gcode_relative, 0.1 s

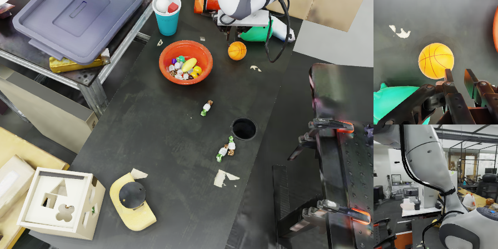R 395 -468 102, -2 -1 -100, 100 1 -2, 22. Camera 503 243 868, 2 -45 -89, -100 -7 1

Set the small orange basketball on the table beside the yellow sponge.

G91 G1 X-3.7 Y-1.7 Z0.5 A0.2 B-0.1 C0.0 S21.9
